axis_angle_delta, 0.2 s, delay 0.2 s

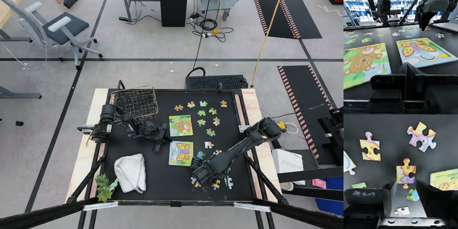R -184 -180 35, 0 0 -100, 29 96 0, 39. L -24 27 14, -24 -90 -36, -96 26 -1, 0. Camera -247 14 910, 42 0 -91, 0 -100 0

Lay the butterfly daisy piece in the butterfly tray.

right position: 6.8 6.4 0.3; rotation: 0.04 -0.06 1.00 8.0; gripper: 3.6
left position: -0.1 0.1 -0.3; rotation: 0.98 -0.17 0.02 0.7
